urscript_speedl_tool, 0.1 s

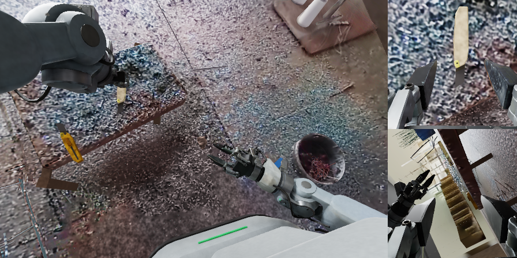R 156 591 139, -90 8 43, -13 89 -43, 53. L -144 520 299, -3 94 34, 100 0 9, 53. Camera 864, 15 93 33, 99 -16 0

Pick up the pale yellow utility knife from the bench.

speedl(in_tool([0.000, 0.000, 0.000, 0.00, 0.00, 0.00]), a=5) # right
rq_move(119) # right
speedl(in_tool([0.018, 0.011, 0.148, 0.04, 0.07, 0.01]), a=5) # left
rq_move(120) # left
